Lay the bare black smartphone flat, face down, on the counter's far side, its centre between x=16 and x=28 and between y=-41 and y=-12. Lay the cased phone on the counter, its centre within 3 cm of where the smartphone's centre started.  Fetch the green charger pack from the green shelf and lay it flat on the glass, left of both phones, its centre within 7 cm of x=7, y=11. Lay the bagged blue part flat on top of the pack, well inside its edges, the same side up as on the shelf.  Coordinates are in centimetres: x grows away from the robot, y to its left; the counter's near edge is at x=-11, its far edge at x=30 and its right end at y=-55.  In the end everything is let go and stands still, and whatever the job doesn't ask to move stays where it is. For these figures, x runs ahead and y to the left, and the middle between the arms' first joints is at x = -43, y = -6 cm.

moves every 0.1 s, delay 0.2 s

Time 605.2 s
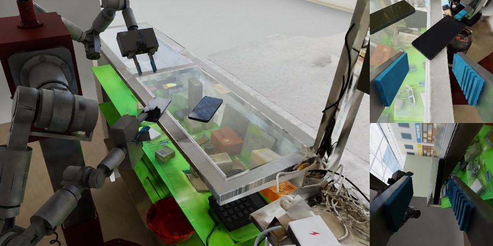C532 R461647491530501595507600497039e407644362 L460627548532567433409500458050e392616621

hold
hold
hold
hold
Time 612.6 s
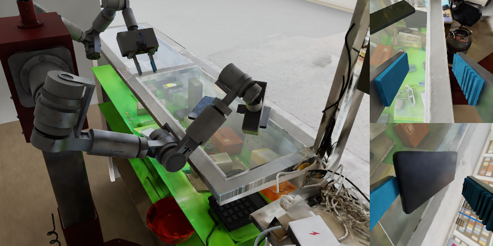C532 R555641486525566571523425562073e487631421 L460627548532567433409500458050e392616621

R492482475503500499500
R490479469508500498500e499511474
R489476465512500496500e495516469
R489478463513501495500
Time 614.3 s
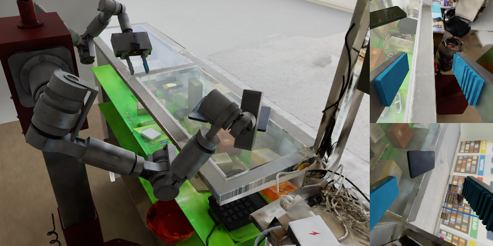C532 R546623460530543585516410540073e483639405 L450628549529554421409489459050e379625623

L451517512480495502500
L453524513484493500500
L460529515489490498500
L467534516493487497500
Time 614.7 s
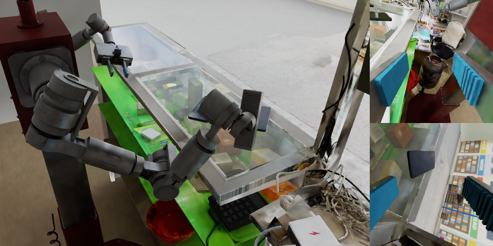C532 R546623460530543585516410540073e483639405 L429633555532526409412474461050e348638618

L481542516499485495500
L493548515504483495500
L502550514508482495500
L507552515509481494500e485515442
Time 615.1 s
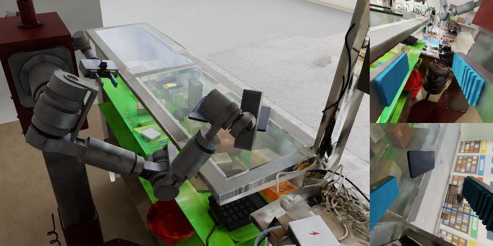C532 R546623460530543585516410540073e483639405 L418649561551518416419478446050e324646600

L513549516510483497500e497514451
L519544514509485501500
L525539514509488503500
L529536514509490506500
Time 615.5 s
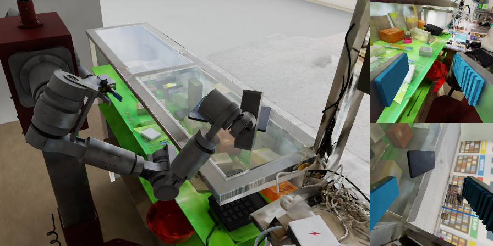C532 R546623460530543585516410540073e483639405 L423670568572525435435492425050e318652579

L529533513509491506500
L528531513508492506500
L521523509506494504500e520509488
L513514506504496502500e515506488
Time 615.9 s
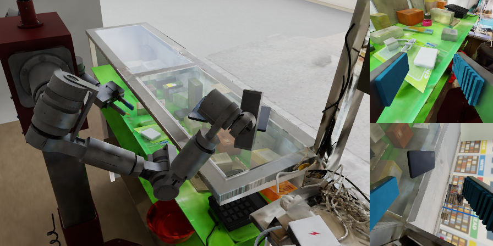C532 R546623460530543585516410540073e483639405 L434686574578539451447498415050e323655573

L506507502
L502501500
hold
hold
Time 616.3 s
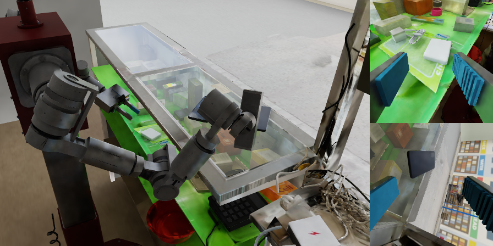C532 R546623460530543585516410540073e483639405 L439692576579544457452501412050e329658570

hold
L505502499
L510504497500499500500
L520507494500497500500
L528510492500496500500
L532511490500496500500
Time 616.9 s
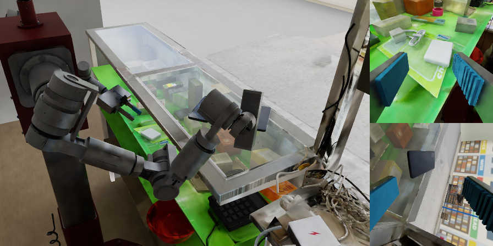C532 R546623460530543585516410540073e483639405 L442693575579544458453501412050e331658568

L535512490500496500500
L532512490500497500500
L527512492500497500500
L520511494
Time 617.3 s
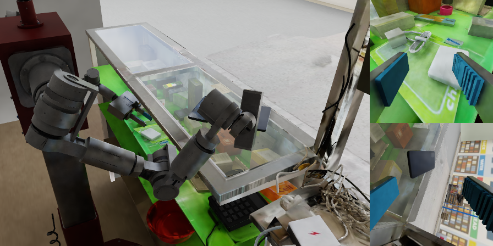C532 R546623460530543585516410540073e483639405 L456698571582544463458501409050e341660563

L513509496
L507507497e500501508
L503506499e496501510
L501505500
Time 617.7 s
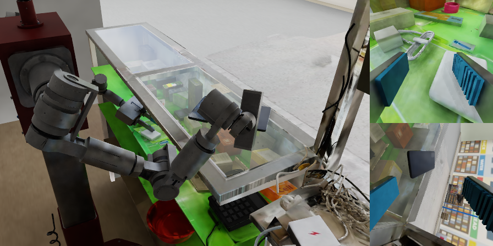C532 R546623460530543585516410540073e483639405 L464703568583544465460500408050e347661560

L500503500
hold
hold
hold
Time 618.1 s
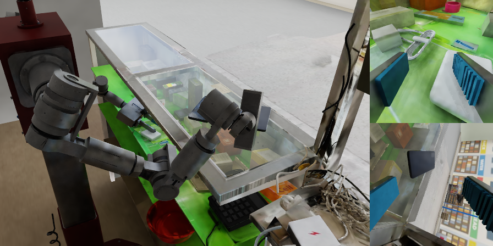C532 R546623460530543585516410540073e483639405 L464704568583543465461500408050e346661563

hold
L499501500
L499501500
L494501500500502500500
L490501501500504500500
L486501501500507500500
L481501502500508500500
L478501503500509500500
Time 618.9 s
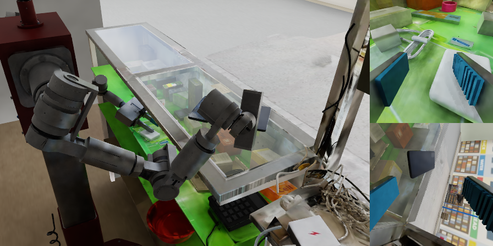C532 R546623460530543585516410540073e483639405 L462704568581543461457500410050e345661566

L477501503500510500500
L476501503500510500500
L475501503500510500500
L477501503501510500500
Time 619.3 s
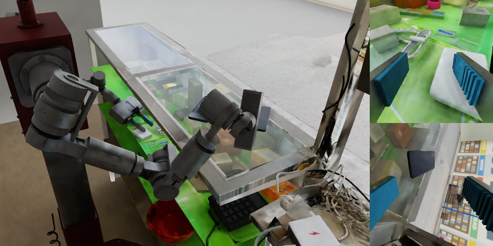C532 R546623460530543585516410540073e483639405 L453704569575543450445500417050e341660576

L477500502501510500500
L480500502500508500500
L482502502500507501500
L488501502501505500500
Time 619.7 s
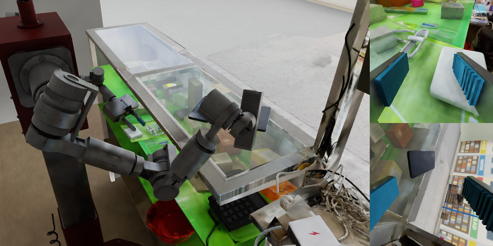C532 R546623460530543585516410540073e483639405 L443704570567543440433500426050e338658584

L493501501501503500500
L496501501
L498501501
hold
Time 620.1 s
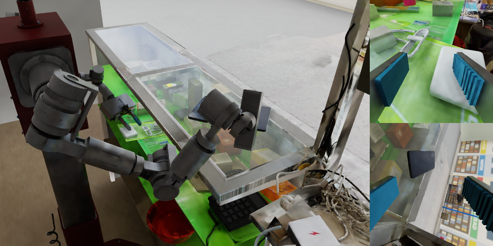C532 R546623460530543585516410540073e483639405 L439704571564543436429500430050e338656587

hold
L499499500
L499496500499500500500
L492492499493494502500
L485488498488488503500
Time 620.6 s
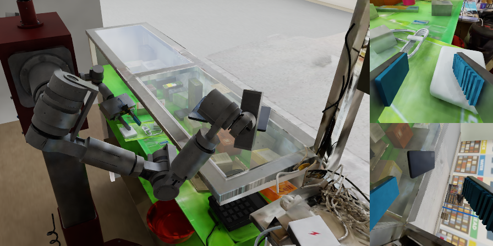C532 R546623460530543585516410540073e483639405 L438704571563544436428500430050e336656587

L475488496480479505500
L469489495474473507500
L464491495471471508500
L463491495470469508500
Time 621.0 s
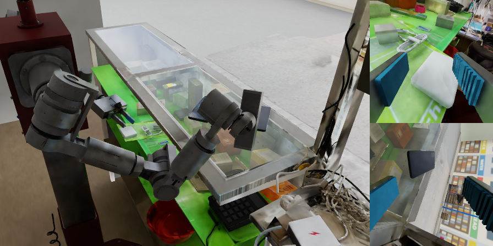C532 R546623460530543585516410540073e483639405 L430699570575534443447478418050e326655576

L470497497468472508500
L478502499466475506500
L490510502464478504500
L499517504462481502500
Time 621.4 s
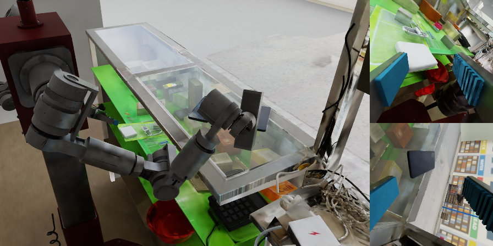C532 R546623460530543585516410540073e483639405 L417696569591522466488435425050e313649553

L506518505462481498500
L510518506464481495500
L517513506472483493500
L520510506480484493500
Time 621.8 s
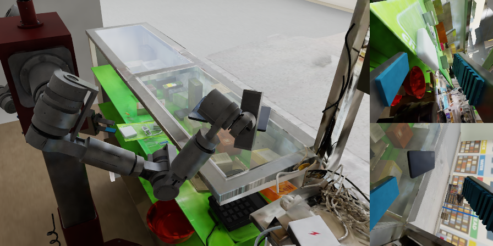C532 R546623460530543585516410540073e483639405 L417704570598510485506404471050e317650546

L520505505488490494500
L518502503495495497500
L512501502
L507500501e496501507
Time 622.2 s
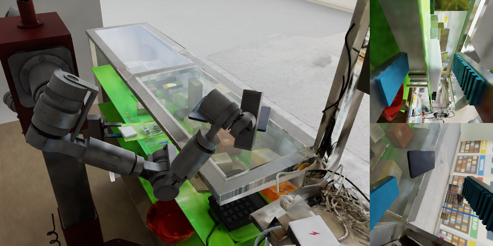C532 R546623460530543585516410540073e483639405 L425707572600500502500400498050e328654544

L503499500e494501508
hold
hold
hold
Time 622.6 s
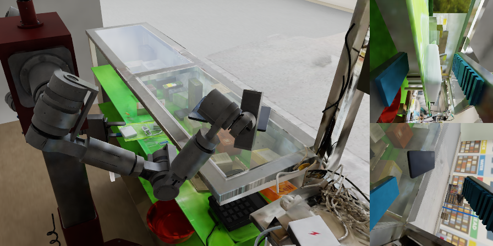C532 R546623460530543585516410540073e483639405 L428707573600499503499400499050e328655545

hold
L500500501500500500460
L500500500500500500460
L500501500500500500473
L500500500500500500486
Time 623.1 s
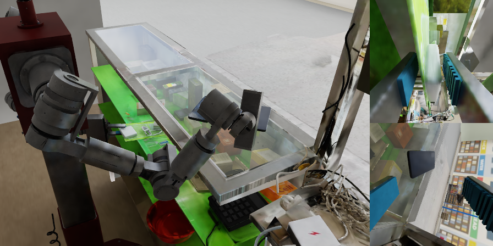C532 R546623460530543585516410540073e483639405 L428707573600499503499400499021e328654545

L500500500500500500488
L500500500500500500488
L500500500500500500488
L499497500
L499494500
L495486498500505500490
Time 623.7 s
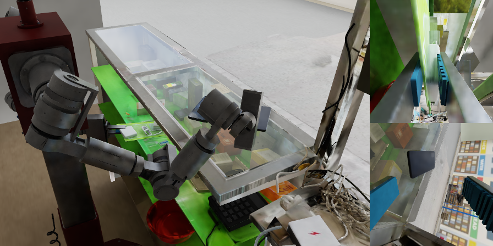C532 R546623460530543585516410540073e483639405 L428707573600500503500400498014e327654545

L491477496500509501490
L483469494501518503490e456487531
L477464492502527504490e452485554
L473461491503532504490
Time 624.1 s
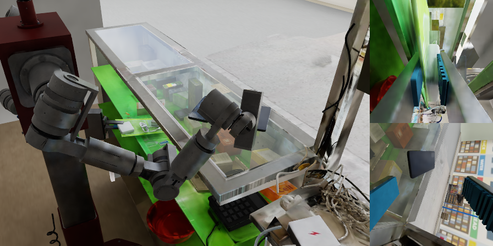C532 R546623460530543585516410540073e483639405 L425699572600500493500400499014e320651549

L472459492503534504490
L474458492502533505490
L475457493502531504490
L479453494502526502490
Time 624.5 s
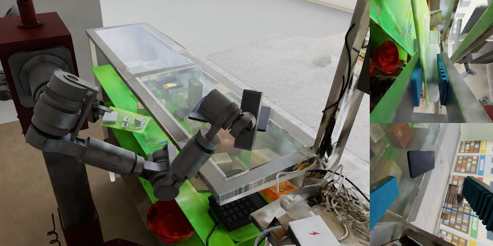C532 R546623460530543585516410540073e483639405 L414682568585507448505400495014e305644576

L484450496502522501490
L489449497501518501490e509485533
L494449498501514500490e511489526
L506451501501510499490
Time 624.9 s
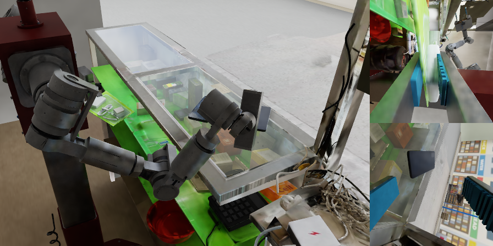C532 R546623460530543585516410540073e483639405 L406661566560511421506401491014e306634600

L517454505501507500490
L527459508501503500490
L535461510
L540470512501499500490
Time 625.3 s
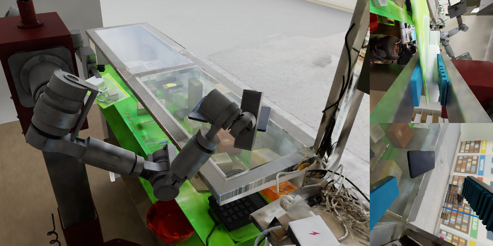C532 R546623460530543585516410540073e483639405 L410640567549511413505401490014e313629613

L544478514502498501490e536490527
L548487516504496502490e538490524
L551494518505495502490
L552496519505495503490
